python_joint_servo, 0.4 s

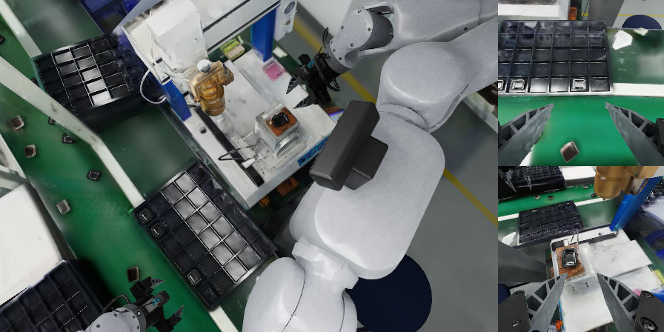R joints -17 33 -19 -141 42 19 29, 208 -242 217, 36 46 -81, 80 -60 2, 46. L joints 76 -3 -37 -95 -8 -21 -57, 223 365 84, -13 -39 -91, -95 30 1, 81. Camera 97 167 1010, 14 -23 -96, -85 -52 0
right.servo_j([-0.300, 0.569, -0.325, -2.456, 0.729, 0.334, 0.508])
right.gripper.move(0.046)
left.servo_j([1.320, -0.044, -0.643, -1.661, -0.132, -0.369, -0.987])
left.gripper.move(0.081)

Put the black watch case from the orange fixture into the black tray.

right.servo_j([-0.301, 0.451, -0.355, -2.515, 0.730, 0.431, 0.421])
left.servo_j([1.319, -0.042, -0.644, -1.661, -0.133, -0.370, -0.987])
left.gripper.move(0.083)
